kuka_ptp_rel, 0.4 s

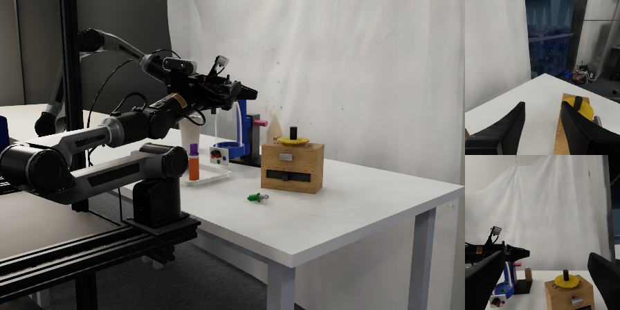R joints 5 0 1 5 -13 2, 173 -266 288, 94 17 30, 22 -97 -12, 100. L joints -47 112 -78 14 -20 -14, 420 -122 243, 66 -73 -19, -74 -67 1, 44. Camera -523 -1103 349, 65 73 -20, 75 -66 0

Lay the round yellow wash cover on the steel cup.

L: PTP_REL {A1 -3.26, A2 8.22, A3 -5.58, A4 0.07, A5 -2.06, A6 0.96}
